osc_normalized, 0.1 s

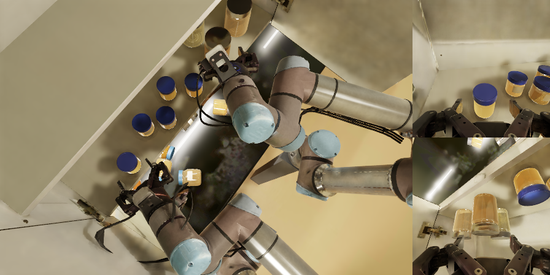R 435 -133 765, 63 -59 -50, 68 73 0, 87. L 443 271 692, 84 -20 -50, -23 -97 0, 88. Camera 233 227 1420, 14 -20 -97, -81 -59 0

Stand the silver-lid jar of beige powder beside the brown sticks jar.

done
